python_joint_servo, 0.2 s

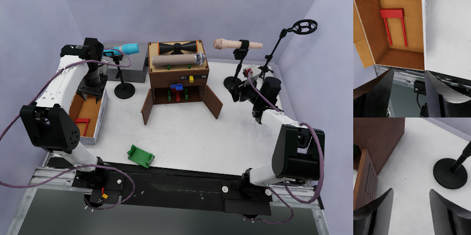R joints -5 83 42 24 -33 -16, 420 -256 179, 84 48 -24, 52 -85 10, 46. L joints 0 89 89 -77 -16 4, 280 354 210, 21 29 -94, -1 -96 -30, 38. Camera -188 -13 849, 53 2 -85, 7 -100 2
right.servo_j([-0.089, 1.447, 0.738, 0.415, -0.581, -0.271])
right.gripper.move(0.046)
left.servo_j([0.002, 1.555, 1.559, -1.349, -0.282, 0.069])
left.gripper.move(0.038)

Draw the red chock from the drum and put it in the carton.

left.servo_j([-0.162, 1.478, 1.469, -1.226, -0.370, -0.027])
